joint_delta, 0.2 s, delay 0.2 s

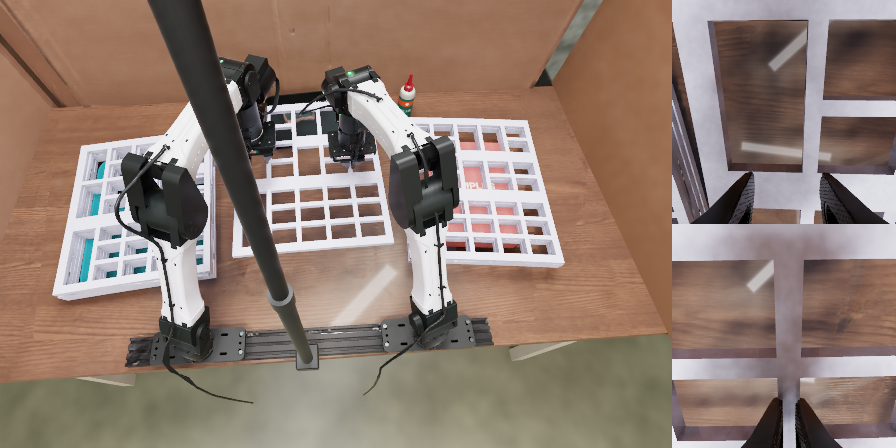R joints 21 119 111 -81 -1 19, 382 -103 146, 4 -1 -100, 4 -100 1, 9. L joints -22 118 117 -86 -3 -23, 380 109 185, 6 1 -100, 2 -100 -1, 35. Camera -162 -45 873, 47 -2 -88, -5 -100 -1

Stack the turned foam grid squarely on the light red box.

R403430399538499414491 L605426401530506592499
